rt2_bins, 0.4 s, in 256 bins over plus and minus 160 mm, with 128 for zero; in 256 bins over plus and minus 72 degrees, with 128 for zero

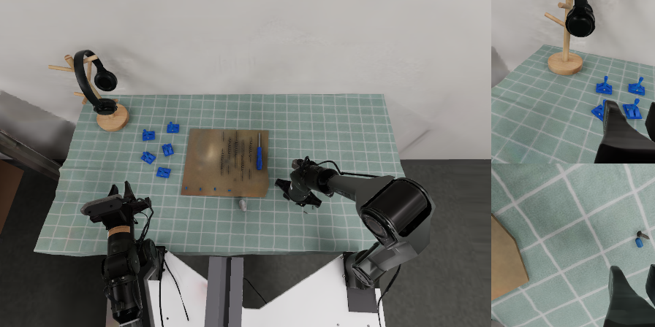R 196 -134 52, -1 -1 -100, -47 -88 1, 21. L 169 355 206, 90 31 -31, 32 -95 -2, 26. Camera -39 16 910, 38 1 -92, 3 -100 0

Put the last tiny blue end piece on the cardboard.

0 125 120 124 128 128 127 199 128 128 128 128 128 128 188
